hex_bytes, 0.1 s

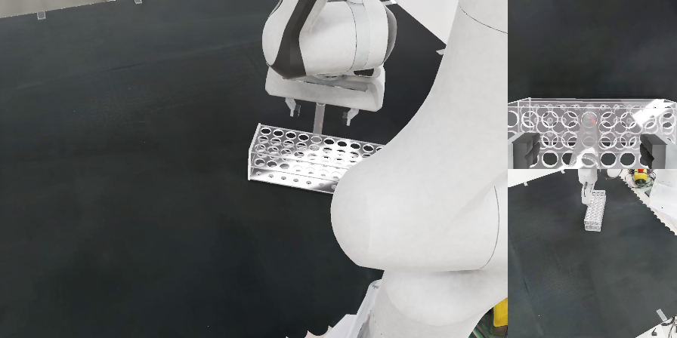R 133 603 759, 0 100 0, 97 0 -23, 77. Camera 734, 2 70 71, 100 -2 0

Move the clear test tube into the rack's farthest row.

800801758800800800015
